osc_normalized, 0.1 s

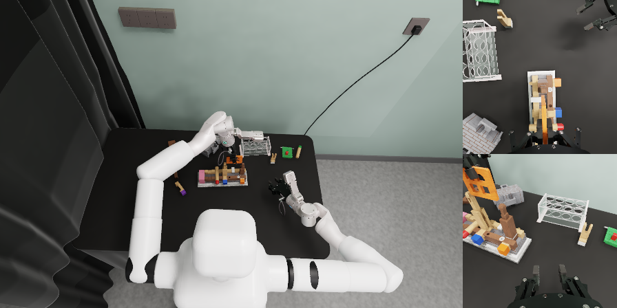R 452 -227 141, 79 45 -42, 50 -87 0, 29. L 531 -36 226, 3 -25 -97, -100 -9 -1, 6. Camera -137 -11 1309, 53 0 -85, 3 -100 3

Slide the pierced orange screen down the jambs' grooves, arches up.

[0.000, 0.000, 0.000, 0.000, 0.000, 0.000, 0.14, -0.002, -0.002, -0.011, 0.000, 0.000, 0.000, 0.88]
